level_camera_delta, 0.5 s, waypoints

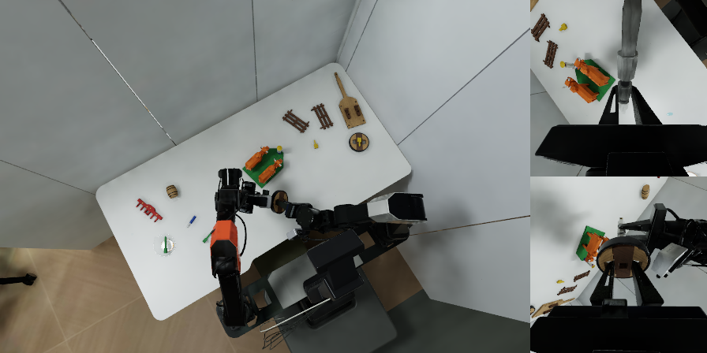R 56 1237 189, -70 57 43, -67 -74 -11, 25. L -30 1304 220, 53 83 17, -11 26 -96, 20. Camera 1462, 0 98 22, 100 0 0

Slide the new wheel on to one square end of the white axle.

R496503504500500499475 L500500500500500500480
